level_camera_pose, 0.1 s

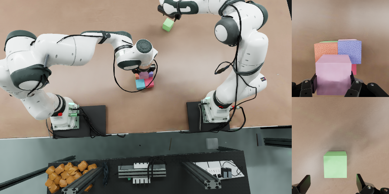R 175 1126 807, 0 100 0, -84 0 53, 89. L -10 1061 371, -1 100 1, 99 0 12, 59. Camera 1242, 0 98 20, 100 0 0
R544782452500600500416500553089 L498765343499600501599500512059

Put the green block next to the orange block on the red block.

R544782452500600500415500553089 L493764335500600500599500516019
